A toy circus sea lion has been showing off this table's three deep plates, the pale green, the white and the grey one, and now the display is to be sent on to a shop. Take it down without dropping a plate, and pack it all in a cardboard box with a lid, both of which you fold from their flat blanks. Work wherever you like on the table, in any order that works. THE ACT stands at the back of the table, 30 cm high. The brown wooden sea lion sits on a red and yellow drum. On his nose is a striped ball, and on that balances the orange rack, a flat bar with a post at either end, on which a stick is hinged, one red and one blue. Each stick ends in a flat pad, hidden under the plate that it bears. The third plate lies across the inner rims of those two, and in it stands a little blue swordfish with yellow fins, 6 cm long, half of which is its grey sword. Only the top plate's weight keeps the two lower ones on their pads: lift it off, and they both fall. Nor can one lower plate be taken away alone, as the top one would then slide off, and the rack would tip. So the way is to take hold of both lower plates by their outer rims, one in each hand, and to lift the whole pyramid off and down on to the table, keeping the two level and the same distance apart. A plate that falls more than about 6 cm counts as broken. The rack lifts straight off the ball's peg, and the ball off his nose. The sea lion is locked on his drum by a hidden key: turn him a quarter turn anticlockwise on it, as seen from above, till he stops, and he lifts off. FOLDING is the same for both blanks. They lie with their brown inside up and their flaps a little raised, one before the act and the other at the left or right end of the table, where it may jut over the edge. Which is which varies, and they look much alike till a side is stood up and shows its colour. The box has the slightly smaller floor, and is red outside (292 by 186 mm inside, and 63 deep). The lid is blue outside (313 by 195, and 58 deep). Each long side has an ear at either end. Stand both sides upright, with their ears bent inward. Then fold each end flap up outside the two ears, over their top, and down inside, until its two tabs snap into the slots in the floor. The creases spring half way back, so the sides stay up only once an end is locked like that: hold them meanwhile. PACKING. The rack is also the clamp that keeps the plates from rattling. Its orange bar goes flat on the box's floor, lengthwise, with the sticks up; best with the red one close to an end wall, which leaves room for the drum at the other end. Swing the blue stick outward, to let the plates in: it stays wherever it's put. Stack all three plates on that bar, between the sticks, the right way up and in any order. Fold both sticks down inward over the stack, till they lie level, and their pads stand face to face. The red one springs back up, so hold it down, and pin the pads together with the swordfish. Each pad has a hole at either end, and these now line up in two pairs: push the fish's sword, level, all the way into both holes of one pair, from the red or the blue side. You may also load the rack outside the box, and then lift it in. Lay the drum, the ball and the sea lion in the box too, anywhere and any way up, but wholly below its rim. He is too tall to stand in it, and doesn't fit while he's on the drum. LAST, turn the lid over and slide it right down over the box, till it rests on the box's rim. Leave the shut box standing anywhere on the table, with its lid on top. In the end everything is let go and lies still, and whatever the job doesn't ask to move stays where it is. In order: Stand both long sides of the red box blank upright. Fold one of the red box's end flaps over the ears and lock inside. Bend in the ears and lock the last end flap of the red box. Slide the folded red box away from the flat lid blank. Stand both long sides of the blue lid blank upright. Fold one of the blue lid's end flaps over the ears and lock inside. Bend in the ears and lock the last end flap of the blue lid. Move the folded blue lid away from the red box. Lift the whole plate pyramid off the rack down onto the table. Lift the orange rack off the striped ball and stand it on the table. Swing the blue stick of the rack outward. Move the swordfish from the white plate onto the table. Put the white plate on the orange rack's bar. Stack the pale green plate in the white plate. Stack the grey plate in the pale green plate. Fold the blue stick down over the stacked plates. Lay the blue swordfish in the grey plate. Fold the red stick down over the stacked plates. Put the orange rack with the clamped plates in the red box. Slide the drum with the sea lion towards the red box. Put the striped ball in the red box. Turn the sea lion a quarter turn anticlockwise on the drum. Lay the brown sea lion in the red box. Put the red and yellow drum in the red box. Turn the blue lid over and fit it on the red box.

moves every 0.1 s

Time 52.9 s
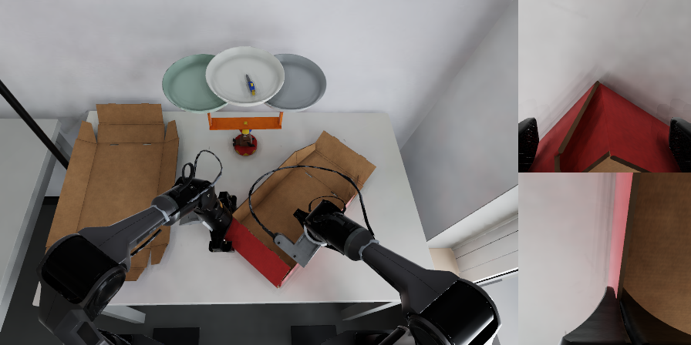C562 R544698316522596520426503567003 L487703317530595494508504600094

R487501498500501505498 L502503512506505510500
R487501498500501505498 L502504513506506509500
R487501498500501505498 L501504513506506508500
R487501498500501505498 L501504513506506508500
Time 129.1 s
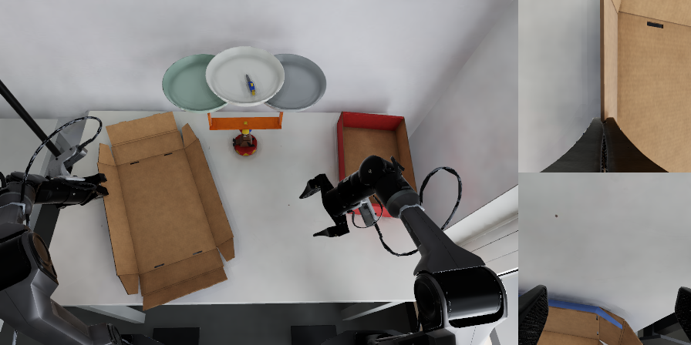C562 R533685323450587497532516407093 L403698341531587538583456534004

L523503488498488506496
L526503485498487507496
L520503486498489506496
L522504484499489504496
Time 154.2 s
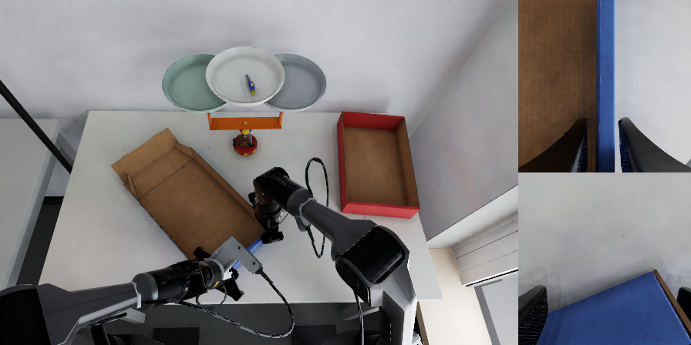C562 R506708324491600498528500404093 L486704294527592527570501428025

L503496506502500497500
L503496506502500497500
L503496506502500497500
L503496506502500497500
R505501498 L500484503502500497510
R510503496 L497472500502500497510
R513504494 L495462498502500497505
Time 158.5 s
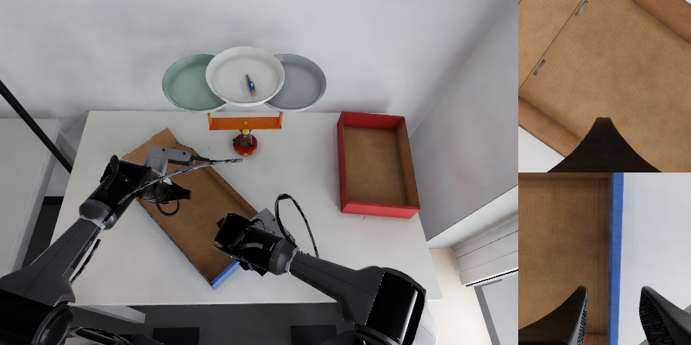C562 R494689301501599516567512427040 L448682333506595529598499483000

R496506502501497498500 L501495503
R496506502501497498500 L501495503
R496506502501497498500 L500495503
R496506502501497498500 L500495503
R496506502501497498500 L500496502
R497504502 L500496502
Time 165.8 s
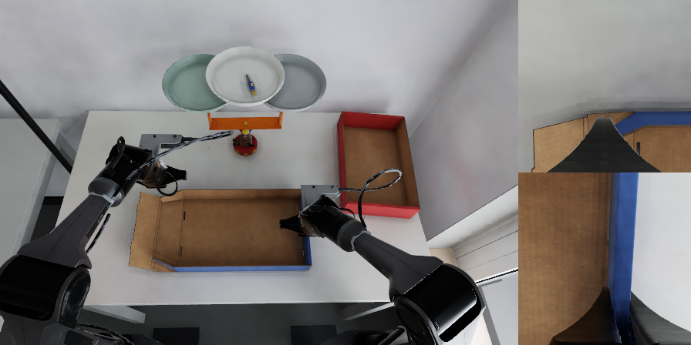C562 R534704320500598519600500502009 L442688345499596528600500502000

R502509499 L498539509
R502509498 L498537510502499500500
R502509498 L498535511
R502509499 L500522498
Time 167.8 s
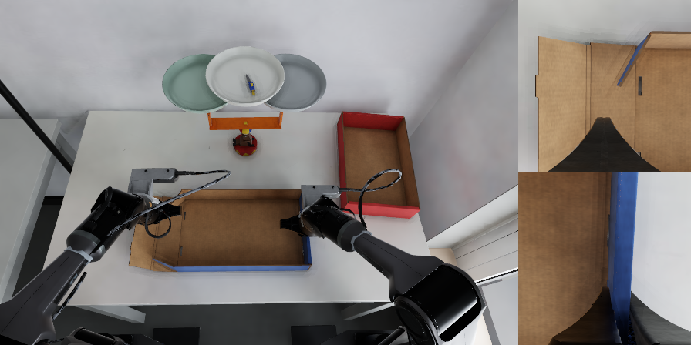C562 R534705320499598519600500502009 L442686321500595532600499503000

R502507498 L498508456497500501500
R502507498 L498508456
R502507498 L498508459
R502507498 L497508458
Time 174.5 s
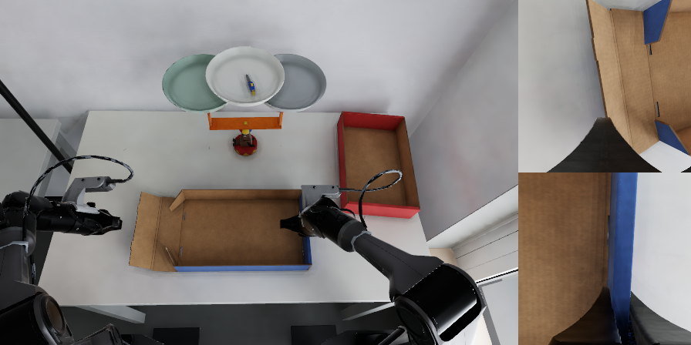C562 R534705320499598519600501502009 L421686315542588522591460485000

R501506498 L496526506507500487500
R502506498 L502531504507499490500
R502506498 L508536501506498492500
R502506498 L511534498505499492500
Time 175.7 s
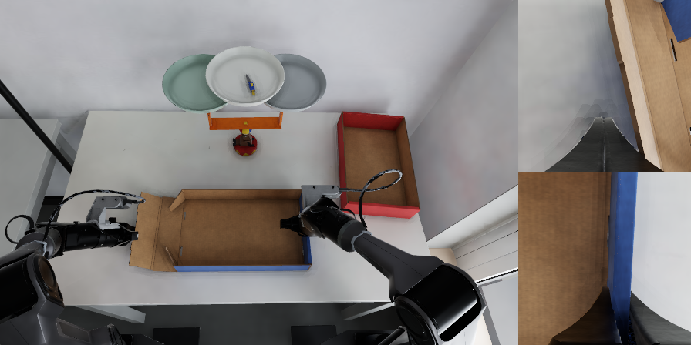C562 R534705320499598519600501502009 L427707317550580532586454479002

R501506498 L521473497501503486508
R502506498 L522471496502505484508
R502506498 L523474494503507484518
R502506498 L525477492503507483514
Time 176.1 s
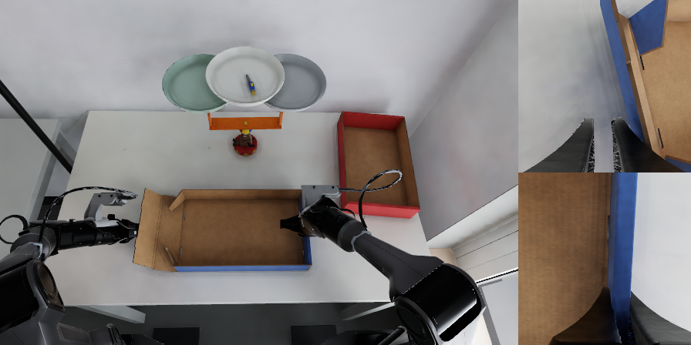C562 R534705320499598519600501502009 L430700318559574533581446477019

R501506498 L528482490504508483521
R502506498 L531485489505508483515
R502506498 L535487488505507483518
R502506498 L537489487504507483511
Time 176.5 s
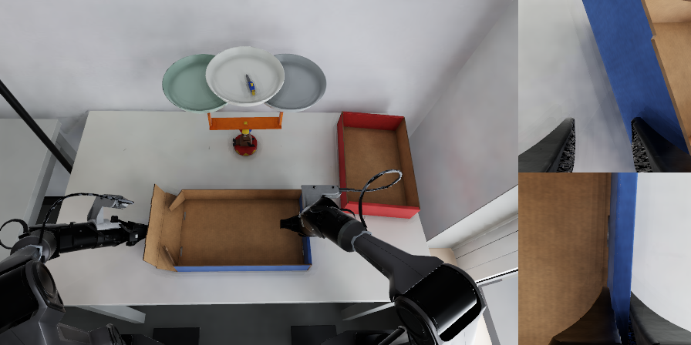C562 R534705320499598519600501502009 L435698316566567534575442469044

R502506498 L538491489503506483510
R502506498 L540492489503506484505
R501506498 L539491490501505486500
R501506498 L538491491498504489500
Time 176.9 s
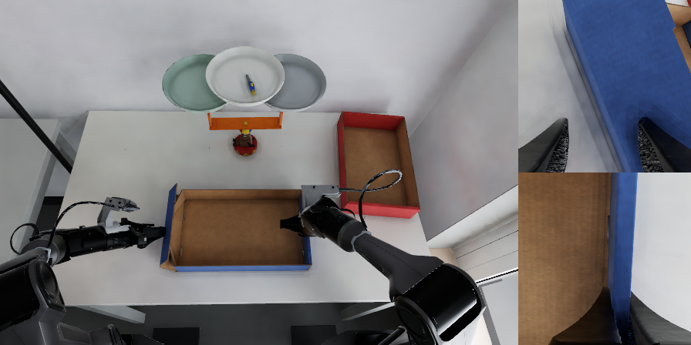C562 R534705320499598519600501502009 L442697316571561535571439464051

R502506498 L536492492495502493500
R502506498 L534493493493499497500
R502506498 L531494495491496502500
R502506498 L529495497489493506500
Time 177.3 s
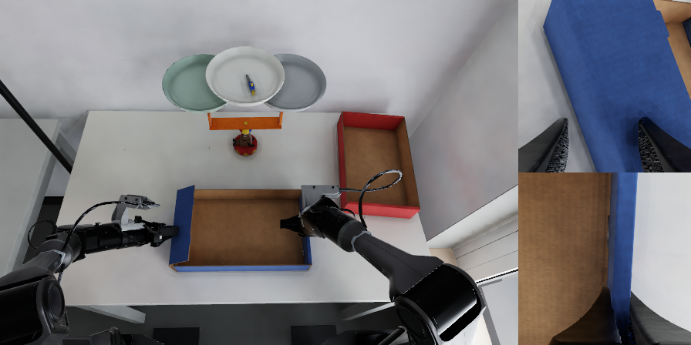C562 R534705320499598519600501502009 L449696316566567534575442468051

R501506498 L528497498488491510500
R502506498 L525499500489491512500
R502506498 L520500502491491515496
R501506498 L516501503492491516500
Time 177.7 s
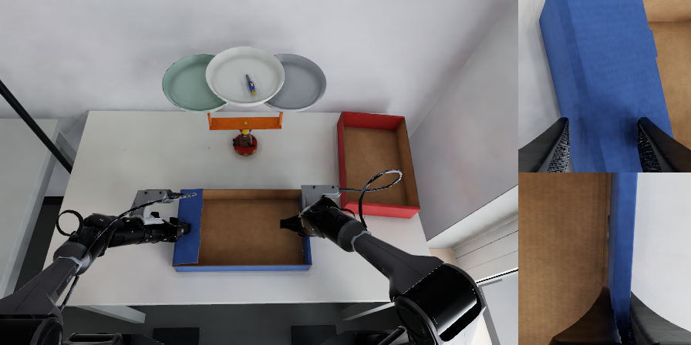C562 R534705320499598519600501502009 L455696317550580533587454481048

R501506498 L510500505493490518500
R502506498 L505499507494490519500
R501506498 L502501507496490520500
R501506498 L502503506498490521500
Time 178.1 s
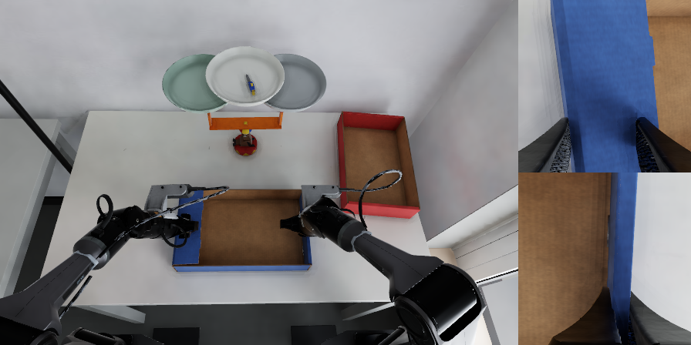C562 R534705320499598519600501502009 L457696318528592528596473491047

R502506498 L500506506499491519494
R502506498 L498507507500492518494
R502506498 L497508506500494516500
R502506498 L497508506500495516500
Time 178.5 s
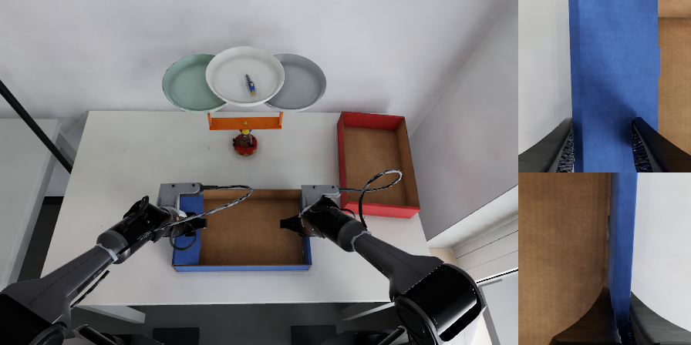C562 R534705320499598519600501502009 L456697319507596528600492501042

R502506498 L496511504500497511495
R502506498 L496513503500499507495
R501506498 L496514501500501504491
R501506498 L496514500500502502493
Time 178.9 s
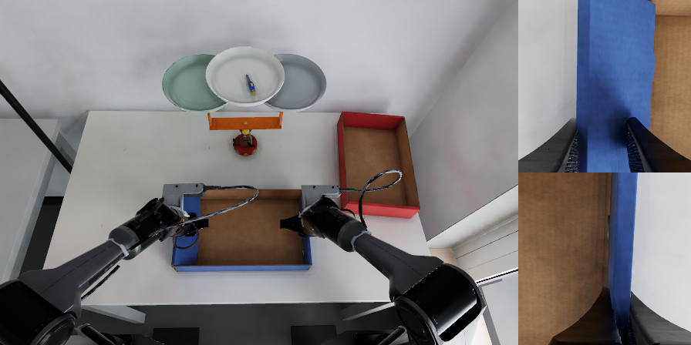C562 R534705320499598519600501502009 L455700319500596526600499504033

R501506498 L497511500
R502506498 L496512500500502502492
R502506498 L495512499499502502492
R502506498 L494512499498502502487
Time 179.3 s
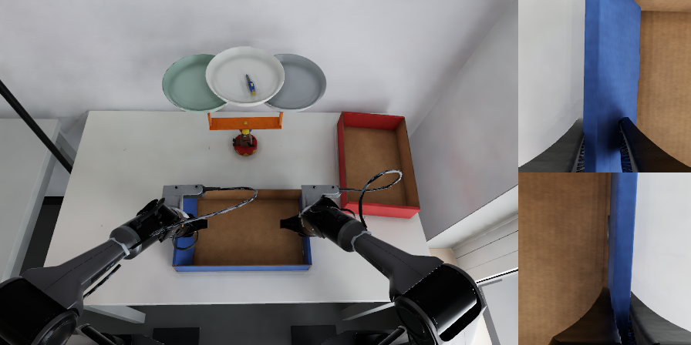C562 R534705320499598519600501502009 L455701319499597526600499504025

R501506498 L493512499498503501491
R501506498 L493511498498503501488
R502506498 L493510498498502501491
R502506498 L494509498499502501485
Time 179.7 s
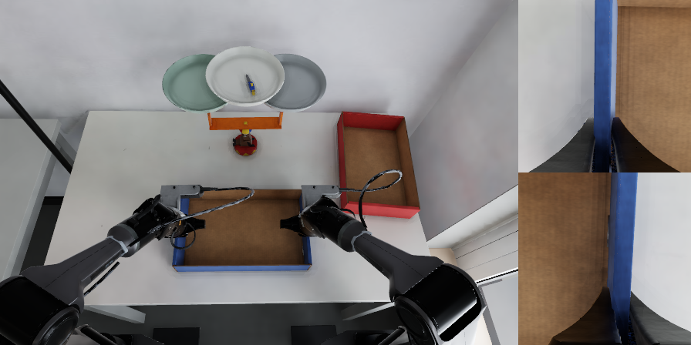C562 R534705320499598519600501502009 L453703319500597524600499502010

R501506498 L496509498499502501488
R501506498 L497508498500501501492
R501506498 L497508498500500501492
R501506498 L497508498500500501492
R501506498 L497508498
R502506498 L498508498
R502506498 L497508498
R501506498 L498508498
R501506498 L498508498
R501506498 L498508498
R502506498 L498508498
R502506498 L498508498
R501506498 L498508498
R501506498 L498508498
R501506498 L498508498
R502506498 L498508498
R502506498 L498508498
R501506498498501500527 L498508498
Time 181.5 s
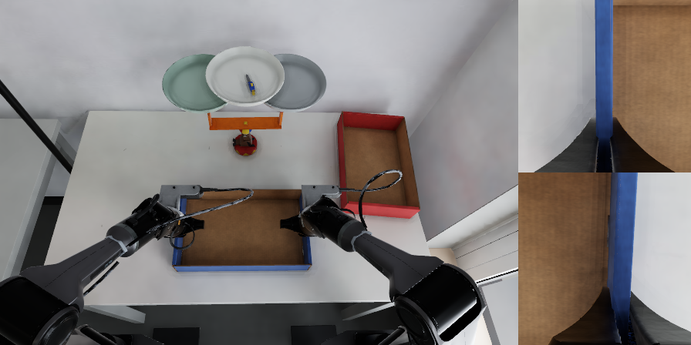C562 R534705320499598519600501502012 L453703319500597524600500501009

R501506498498501500527 L498508498
R502505498498501500520 L498508498
L498508498
R499497501 L498508498
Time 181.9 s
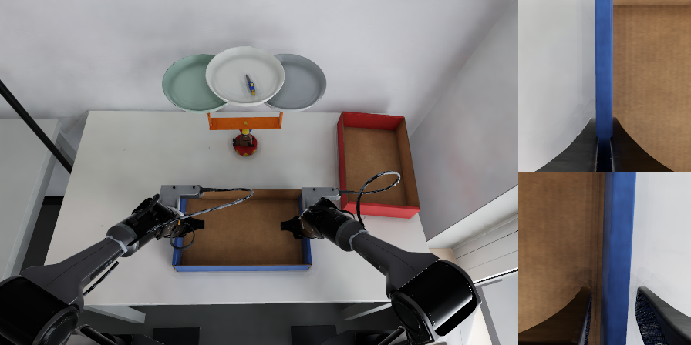C562 R535708320500598517600500501035 L453703319500597524600500501009

R499497500 L498508498
R499497500 L498508498
R498484499 L498508498
R497471498 L498508498
R497460497 L498508498
R496453497 L498508498
R496450497 L486501491499495501492
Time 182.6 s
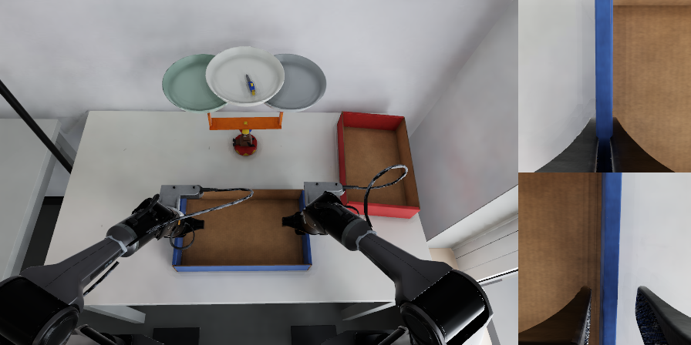C562 R535698319500599517600499500035 L452703319500597524600499502009

R496450497 L474494484499490501492
R497450498 L466490479499487501492
R496459506502501503500 L462488477499484501492
R494468515503502506500 L461488478500482501492
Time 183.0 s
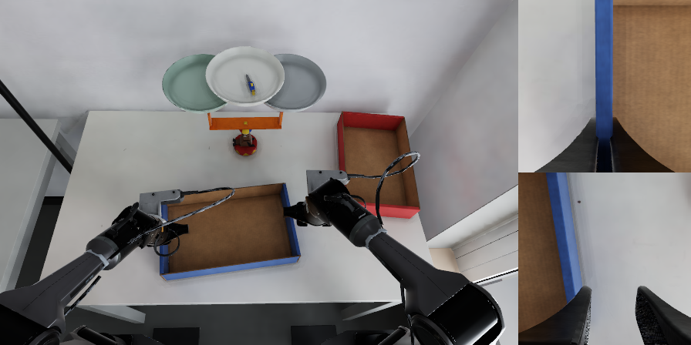C562 R534686321499598518600501500035 L442700312496598522599500517009

R494477516503502506500 L469491484501485501492
R496477521504503507500 L469495485501484501492
R496476525504503507500 L465498485501482501492
R497480519503502506500 L472499489501487501492
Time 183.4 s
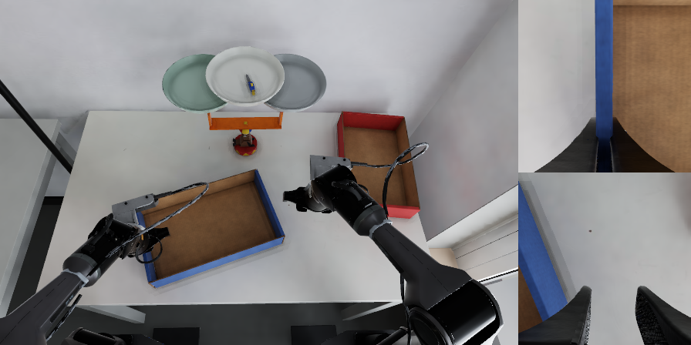C562 R533682327494597522600507497035 L433699307493597521594499534009

R497477521504502507500 L471499490500486502492
R498474523504503508500 L469499490500484502492
R499469529506503509500 L464500490500479501492
R499466530507503509500 L463500491500478501492
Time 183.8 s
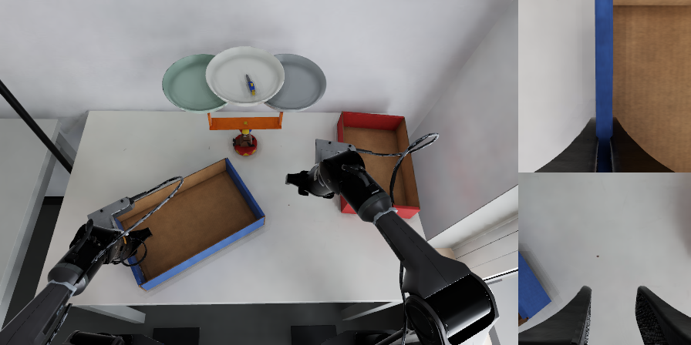C562 R533676336488596527599514493035 L423699303488597519584499554009

R500465530508503509500 L465500496500478501492
R501464530508503509500 L466500499500478502492
R503463529508503509500 L468500504499478501492
R504462528509503509500 L469500507499478501492
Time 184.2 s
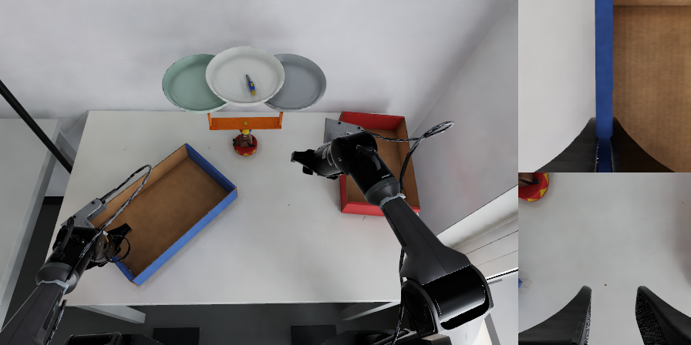C562 R535669346483593533597522490035 L413699302484597516567499574009

R505460527510502509500 L470499512499478502492
R506459527510502509500 L471498515499478502492
R504463522509501507500 L472498520499478502492
R502467516508501506500 L472497523499478502492
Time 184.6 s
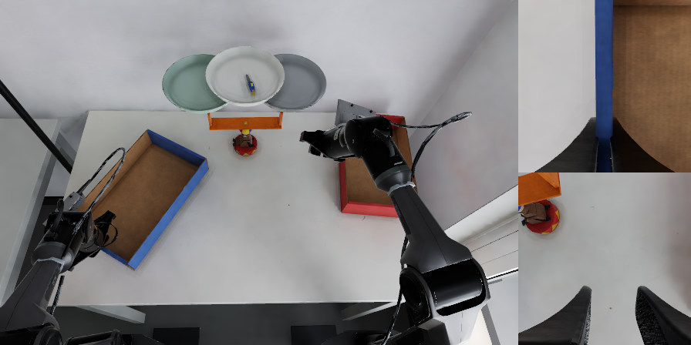C562 R538662355479589540595528488035 L405699307481598510546499589009

R499474508506500505500 L473497527500478502492
R497478504505500504500 L474497529500478502492
R496480502505499504500 L481497520499485502492
R496480501505499504500 L484501518499488502492
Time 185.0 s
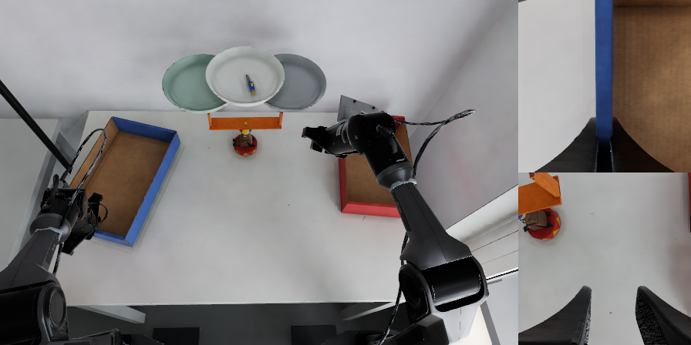C562 R538661356479589540595528488035 L399699315480598506525499597009

R495480501505499504500 L486504517499491502492
R495480501505499504500 L486506518499491503492
R496480501505500504500 L487504516500492503492
R496480501505500504500 L488502513500494503492
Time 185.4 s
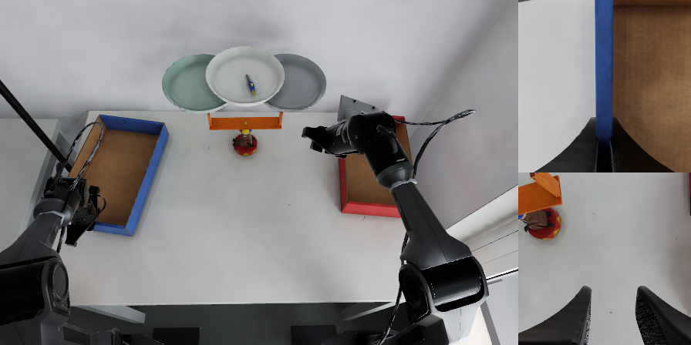C562 R538661356478589540595529488035 L397702319479598503516500599009

R496480501505500504500 L490500509500496503492
R496480501505500504500 L491500507499496503492
R496480501505500504500 L491501506499497503492
R496481501505499503500 L492502506499497502492
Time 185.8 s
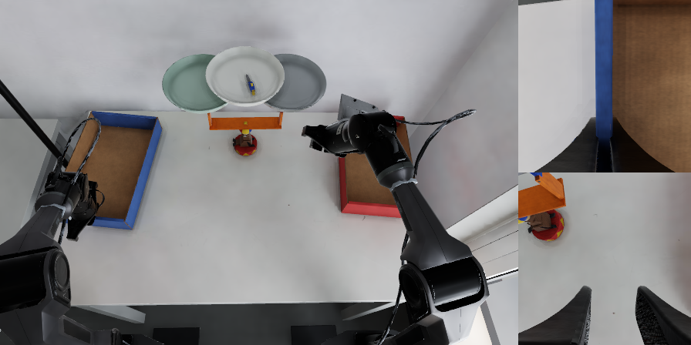C562 R538660356477588541595530488035 L395702323478598503510499599009

R497484500504499502500 L492502506499497502492
R499489500503499501500 L493502505499497502492
R499493500 L494502502498498502492
R499493499 L495502500
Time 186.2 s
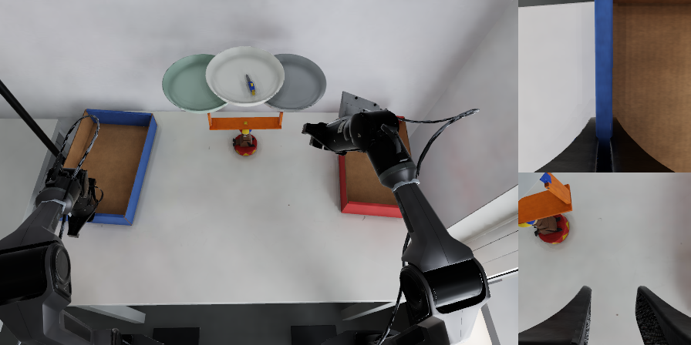C562 R537658357476587542594531489035 L394703325478597503506498600009

R499493499 L496502498
R500493499 L496501497
R499493499 L496501497
R499494499 L496501497
R500494499 L496501497
R499493499 L496501497
R499494499 L497501498
R499494499 L497501498
R499493499 L497501498
R499493499 L497501498
R499494499 L497501498
R499494499 L497501498
R499494499 L498501498
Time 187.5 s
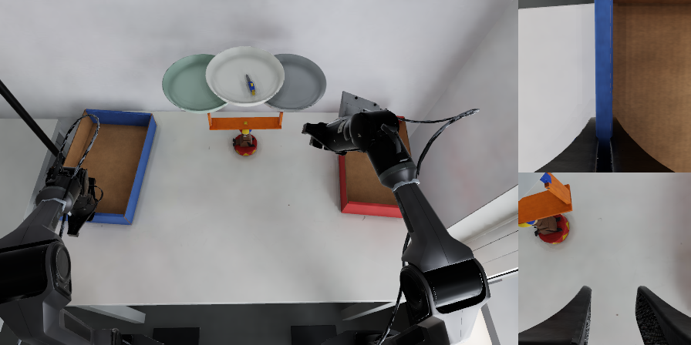C562 R537658357476587542594531489035 L394703325478597502506499600009

R499494499 L498501498
R499493499 L498501499
R499495499 L499501499
R500496500
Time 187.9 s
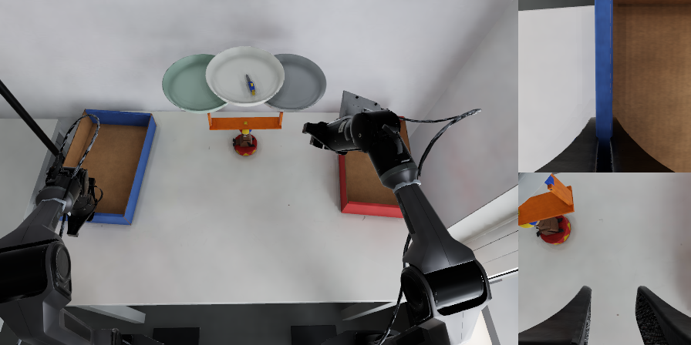C562 R537657356476587543594532489035 L393703325477597502506499600009

R500497500
R500498500
R500498500
L499501498
R500498500
hold
R500498500
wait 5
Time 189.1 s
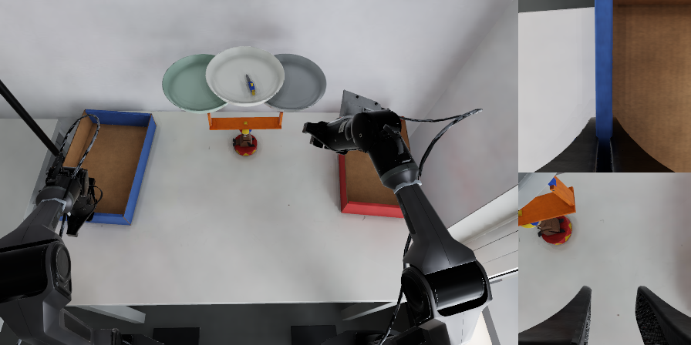C562 R537656356475587544594532490035 L393703325477597502506499600009

hold
R508489508504502502500 L500501499500500500527
R516479516507503504500 L500501499500500500527
R519475519509503505500 L501500500500500500519
R520472521510503506500 L503495504
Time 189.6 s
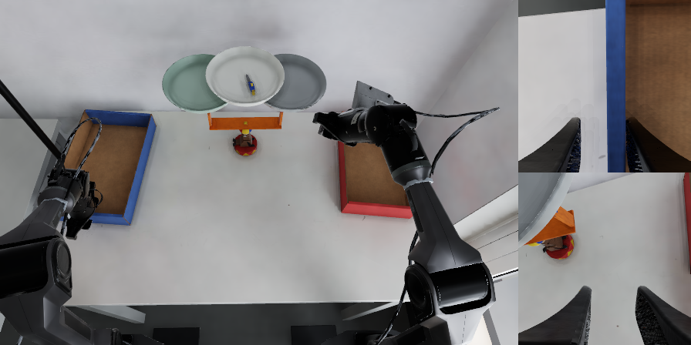C562 R541651360474583548593535489035 L392705324476597499507503600034

R520471522511503506500 L503493505503499499500
R520469524512503505500 L504493505504499499500
R524463528514504505500 L512470506504499499500
R528458532515505506500 L521447507504499499500
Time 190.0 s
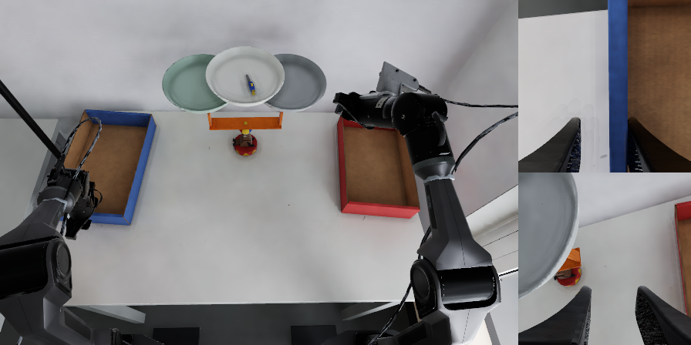C562 R550638367471574561590542491035 L392703323475597498507504600034

R514471529511503504500 L519436507504499499500
R498487524506502503500 L516436506504500498500
R486500518 L511446503503500497500
R480503516 L517456512505505497500
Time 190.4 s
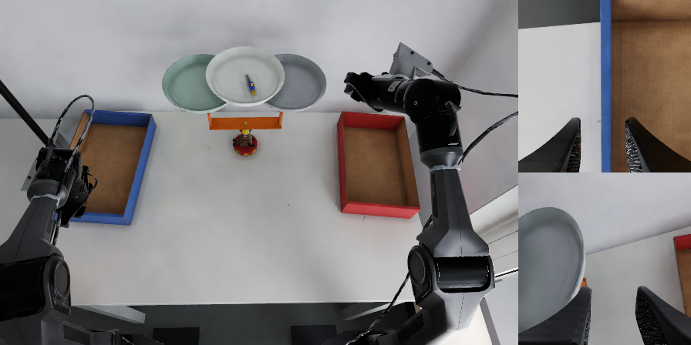C562 R552633374471568567589546492035 L395686325475597499507503600034

R478502515 L523461523509510496500
R480501514 L524466528511512496500
R483501512 L529465531512514496500
R487501510 L531462531512515497500
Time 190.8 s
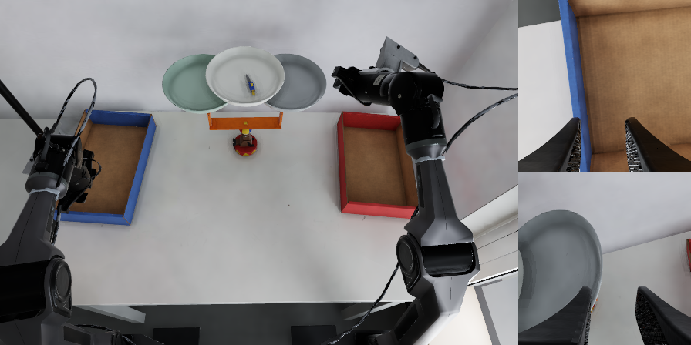C562 R547633378471569567588546491035 L399680332477597507516497599034

R489500508 L530464529512515497500
R492500505 L531462528512515497500
R494500503 L533461528513516496500
R495499503 L532462526513515496500
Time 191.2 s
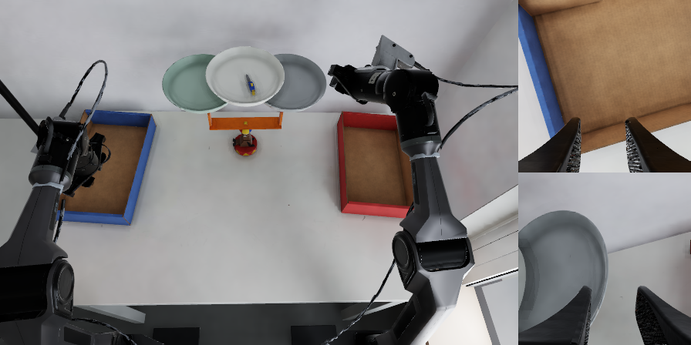C562 R545633379471569566588546491035 L406671341480596519533488594034

R496499503 L534460525513515496500
R496500503 L536458525514516496500
R496500502 L535459523513515497500
R496500503 L536458522514515497500
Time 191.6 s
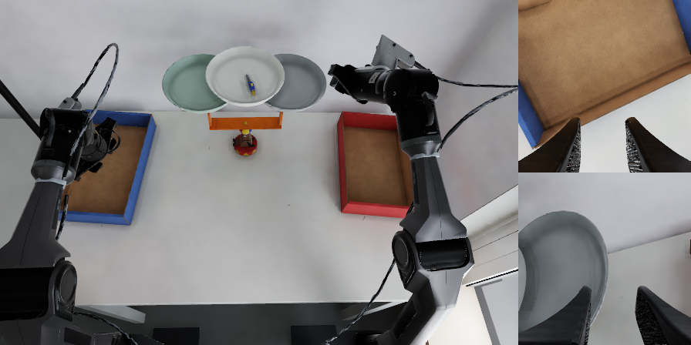C562 R545633379471569566588546491035 L414663348484594529546481587034

R496500503 L537456521514516497500
R496500502 L536456519514515496500
R496500502 L538454517515516496500
R496500503 L540451516516517496500
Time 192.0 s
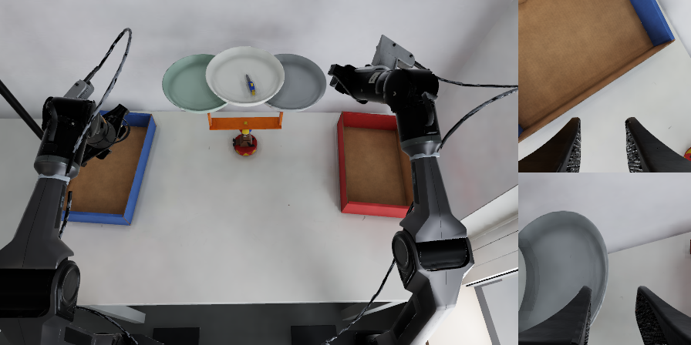C562 R545633379471569566588546491035 L421655353489592538558474578034

R496500503 L538453514515516496500
R496500502 L539450513516516496500
R496500502 L541448511517517496500
R496500503 L539449510516516496500
